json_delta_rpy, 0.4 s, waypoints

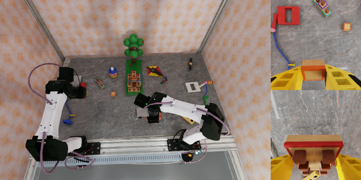R 161 -118 112, 19 -7 -98, 98 3 19, 63. L 265 297 214, 40 -3 -92, -6 -100 1, 31. Camera -175 4 956, 52 -3 -85, -5 -100 0

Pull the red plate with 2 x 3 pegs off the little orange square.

{"right": {"position": {"x": -1.8, "y": -0.7, "z": -42.1}, "rotation": {"roll": -11.8, "pitch": 7.9, "yaw": 1.9}, "grip": 0.23}, "left": {"position": {"x": 5.0, "y": 3.3, "z": 8.4}, "rotation": {"roll": 1.0, "pitch": -1.2, "yaw": 0.0}, "grip": 0.00}}
